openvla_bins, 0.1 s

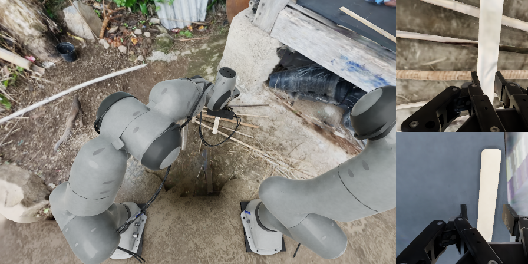R 739 -320 568, 12 29 95, -83 56 -6, 47. L 116 -94 997, -1 42 91, -97 -22 9, 23. Camera 903, 2 -44 -90

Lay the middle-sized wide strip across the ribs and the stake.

128 128 128 128 128 128 136 128 130 132 128 128 128 1
